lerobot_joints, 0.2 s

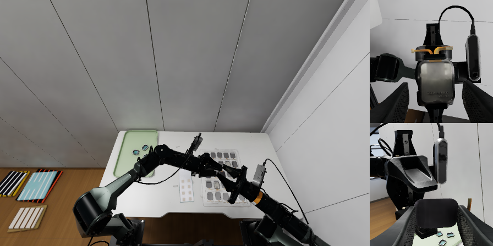R joints 42 37 -22 -33 -22 41, 161 -98 415, 55 81 19, 83 -53 -14, 42. L joints -40 83 -70 -79 57 0, 164 -77 419, -16 -96 -23, 1 -24 97, 51. Camera -78 52 977, 65 0 -76, 1 -100 1
{"right_j1.pos": 42.3, "right_j2.pos": 36.9, "right_j3.pos": -22.2, "right_j4.pos": -33.1, "right_j5.pos": -22.0, "right_j6.pos": 41.0, "right_grip.pos": 42, "left_j1.pos": -40.3, "left_j2.pos": 83.2, "left_j3.pos": -70.0, "left_j4.pos": -79.0, "left_j5.pos": 57.3, "left_j6.pos": -0.4, "left_grip.pos": 51}

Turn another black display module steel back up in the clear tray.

{"right_j1.pos": 42.3, "right_j2.pos": 36.9, "right_j3.pos": -22.2, "right_j4.pos": -33.1, "right_j5.pos": -22.0, "right_j6.pos": 41.0, "right_grip.pos": 31, "left_j1.pos": -40.3, "left_j2.pos": 83.2, "left_j3.pos": -70.0, "left_j4.pos": -79.0, "left_j5.pos": 57.3, "left_j6.pos": -0.4, "left_grip.pos": 26}
